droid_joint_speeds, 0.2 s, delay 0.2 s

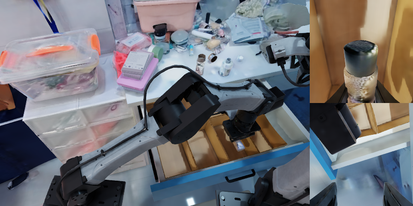R joints -16 96 93 -80 1 -109, 311 -325 188, 10 -6 -99, 99 4 10, 50. L joints -61 159 133 -62 3 -82, 244 -229 -80, -3 -5 -100, 36 -93 4, 26. Camera -89 2 567, 59 9 -80, 10 -99 -5

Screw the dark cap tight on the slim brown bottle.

[0.02, -0.01, -0.02, 0.03, 0.03, 0.04, 0.49, 0.00, 0.05, 0.00, 0.05, 0.00, 0.00, 0.85]
